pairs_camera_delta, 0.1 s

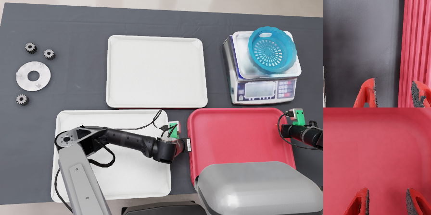R 500 83 989, -17 -18 97, 99 0 17, 24. L 74 146 933, 29 6 95, 95 -12 -28, 24. Camera 1010, 13 -27 -95

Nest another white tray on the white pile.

R: position x=-15 y=-11 z=-4 rotation rx=-0.5 ry=-1.6 rz=+0.0 grip=+1 | L: position x=-12 y=-13 z=+2 rotation rx=+0.4 ry=-1.1 rz=+0.4 grip=+1
